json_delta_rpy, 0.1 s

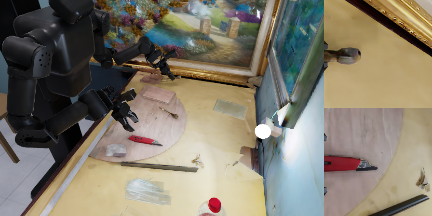R 305 -65 110, 59 4 -80, 6 -100 0, 58. L 360 503 65, 54 24 -80, 40 -92 0, 17. Camera 638 -755 834, -21 75 -63, 96 28 1

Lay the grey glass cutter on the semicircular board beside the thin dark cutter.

{"right": {"grip": 0.55}, "left": {"position": {"x": -1.5, "y": -3.1, "z": 2.5}, "rotation": {"roll": 0.4, "pitch": -0.2, "yaw": -0.8}, "grip": 0.00}}
